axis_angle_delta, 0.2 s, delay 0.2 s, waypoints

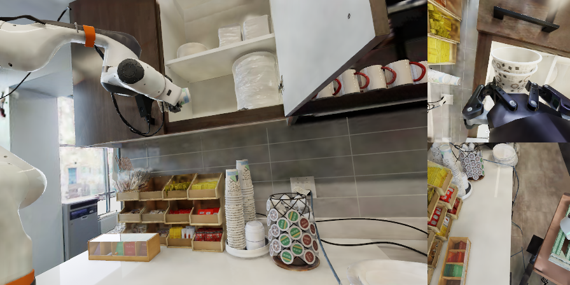R 541 96 734, 84 53 4, -14 14 98, 74. Camera 8 -613 461, 72 69 8, 70 -71 -10

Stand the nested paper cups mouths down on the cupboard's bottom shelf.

position: 4.0 -0.9 4.6; rotation: -0.66 -0.69 -0.29 11.5; gripper: 7.5
